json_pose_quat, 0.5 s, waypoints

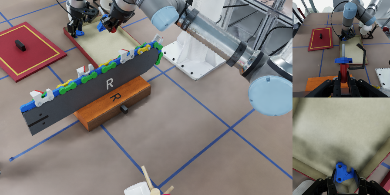R 368 -482 19, 7 -16 -98, 90 44 -1, 58. L 414 -106 280, -3 -50 -87, -100 6 0, 20. Camera 936 621 904, -47 -46 -75, -75 66 7
{"right": {"position": [0.368, -0.482, 0.019], "rotation": [0.073, 0.526, 0.846, -0.050], "gripper": 0.058}, "left": {"position": [0.414, -0.106, 0.280], "rotation": [0.189, 0.661, -0.704, 0.178], "gripper": 0.020}}

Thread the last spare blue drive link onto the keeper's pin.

{"right": {"position": [0.369, -0.481, 0.016], "rotation": [0.071, 0.529, 0.845, -0.047], "gripper": 0.018}, "left": {"gripper": 0.000}}
